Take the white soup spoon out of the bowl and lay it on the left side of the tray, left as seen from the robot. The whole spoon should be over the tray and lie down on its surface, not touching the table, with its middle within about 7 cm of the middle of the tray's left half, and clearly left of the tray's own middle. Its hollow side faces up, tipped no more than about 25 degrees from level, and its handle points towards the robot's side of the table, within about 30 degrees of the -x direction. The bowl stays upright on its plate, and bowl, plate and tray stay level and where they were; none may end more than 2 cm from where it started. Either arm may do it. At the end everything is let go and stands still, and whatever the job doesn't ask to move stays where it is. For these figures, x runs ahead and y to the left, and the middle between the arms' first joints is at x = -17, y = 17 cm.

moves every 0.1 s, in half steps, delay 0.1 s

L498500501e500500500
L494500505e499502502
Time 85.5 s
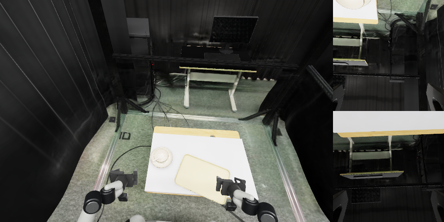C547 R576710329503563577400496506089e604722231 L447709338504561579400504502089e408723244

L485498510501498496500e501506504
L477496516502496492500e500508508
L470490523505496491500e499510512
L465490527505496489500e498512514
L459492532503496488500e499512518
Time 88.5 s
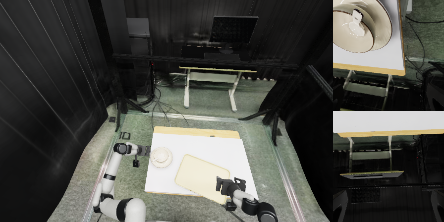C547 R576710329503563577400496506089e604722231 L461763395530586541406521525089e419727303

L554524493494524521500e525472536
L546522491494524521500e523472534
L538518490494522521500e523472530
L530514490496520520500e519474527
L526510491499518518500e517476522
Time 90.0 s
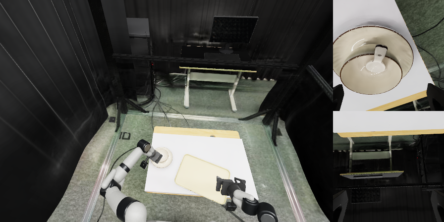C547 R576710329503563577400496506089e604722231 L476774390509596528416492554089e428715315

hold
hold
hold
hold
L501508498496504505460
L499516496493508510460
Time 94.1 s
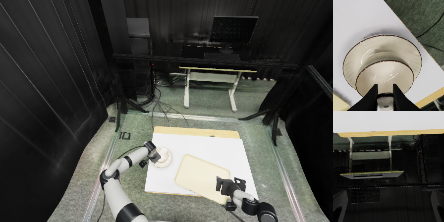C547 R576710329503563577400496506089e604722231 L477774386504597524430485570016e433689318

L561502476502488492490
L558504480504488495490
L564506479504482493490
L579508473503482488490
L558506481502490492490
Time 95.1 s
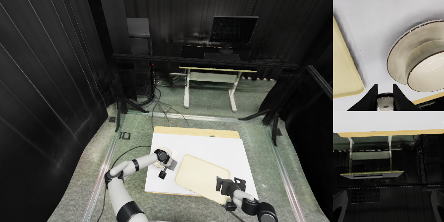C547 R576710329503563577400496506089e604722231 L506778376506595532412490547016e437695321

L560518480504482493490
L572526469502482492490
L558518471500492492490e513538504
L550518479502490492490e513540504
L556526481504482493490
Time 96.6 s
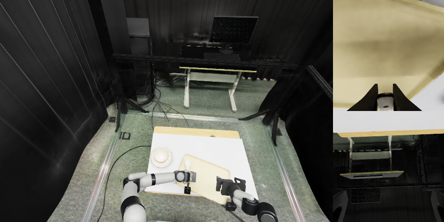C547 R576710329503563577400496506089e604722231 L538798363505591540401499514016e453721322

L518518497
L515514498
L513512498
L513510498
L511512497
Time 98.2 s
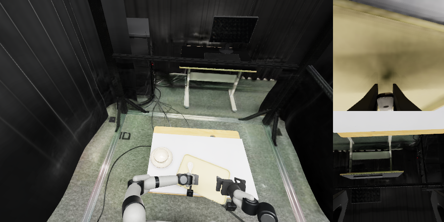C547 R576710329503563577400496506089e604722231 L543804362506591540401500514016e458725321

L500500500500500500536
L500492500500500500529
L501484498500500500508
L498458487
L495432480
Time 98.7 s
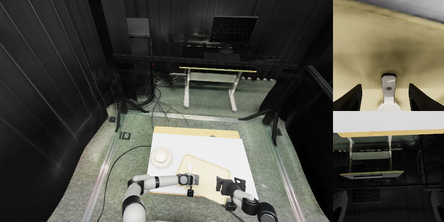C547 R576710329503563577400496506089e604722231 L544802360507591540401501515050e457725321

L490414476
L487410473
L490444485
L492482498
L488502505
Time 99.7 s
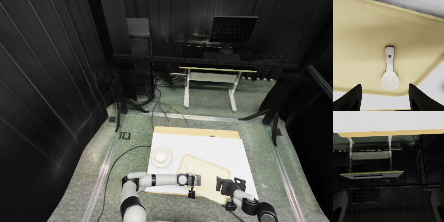C547 R576710329503563577400496506089e604722231 L543786354507591540401501515050e451718322

hold
hold
hold
hold
hold
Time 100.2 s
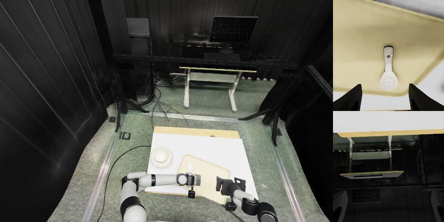C547 R576710329503563577400496506089e604722231 L543786354506591540401500515050e451718322

hold
hold
hold
hold
hold
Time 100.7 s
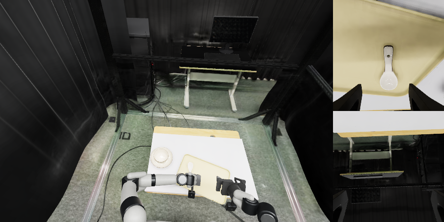C547 R576710329503563577400496506089e604722231 L543786355506591540401500515050e451718322

hold
hold
hold
hold
hold
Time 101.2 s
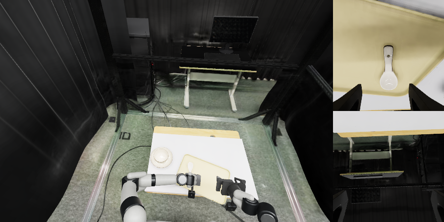C547 R576710329503563577400496506089e604722231 L543786355506591540401500515050e451718322

done
